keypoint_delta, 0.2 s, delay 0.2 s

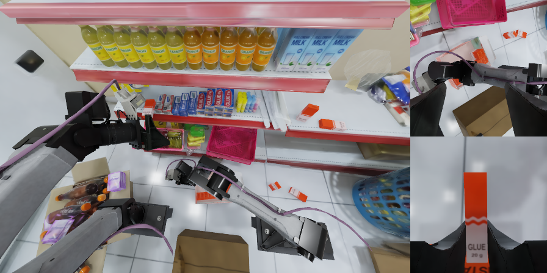R -168 892 136, -58 81 -5, 2 7 100, 22. L -173 409 201, 63 63 45, 77 -51 -38, 72. Camera 976, -4 89 46, 100 4 0

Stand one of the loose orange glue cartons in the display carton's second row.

R530439523487486489490494476 L512525497520469472534502472
